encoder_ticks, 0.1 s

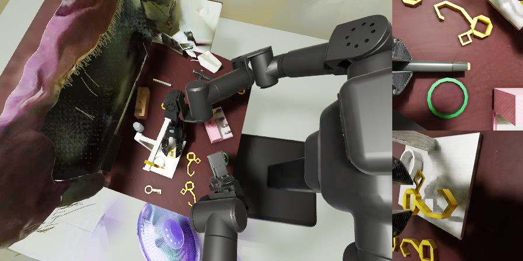R joints -35 -18 40 -91 -162 -37 -73, 460 24 46, 0 62 -79, -100 -3 -2, 34. L joints -98 44 -124 -132 109 41 38, 270 90 43, 13 -22 -97, -87 -50 0, 14. Camera 348 126 859, 4 -25 -97, -99 -17 0
1653,1840,2509,1015,203,1624,1215,34,931,2551,632,551,3293,2518,2476,14

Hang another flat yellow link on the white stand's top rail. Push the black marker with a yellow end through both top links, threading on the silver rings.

1649,1780,2495,989,183,1761,1196,0,932,2543,640,476,3353,2488,2570,0
